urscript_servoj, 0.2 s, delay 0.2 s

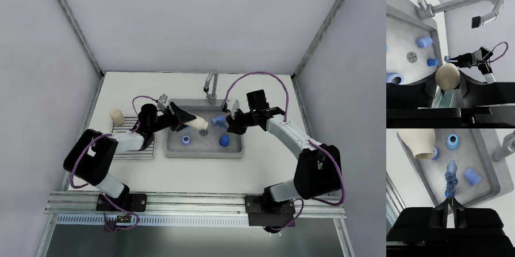R joints 16 83 57 -33 -34 -40, 298 -143 131, 27 65 -71, 91 -40 -2, 11. L joints -25 90 35 44 32 -72, 313 25 177, 52 -84 -17, -8 -25 97, 52. Camera -169 15 931, 50 0 -86, 1 -100 1
servoj([0.2775, 1.4450, 0.9962, -0.5683, -0.5874, -0.6976]) # right
rq_move(224) # right
servoj([-0.4428, 1.5658, 0.6051, 0.7665, 0.5639, -1.2589]) # left
rq_move(109) # left

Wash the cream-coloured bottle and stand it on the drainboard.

servoj([0.2942, 1.4646, 1.0150, -0.5410, -0.6081, -0.6841]) # right
rq_move(255) # right
servoj([-0.4313, 1.5700, 0.5795, 0.7834, 0.5887, -1.2600]) # left
rq_move(226) # left
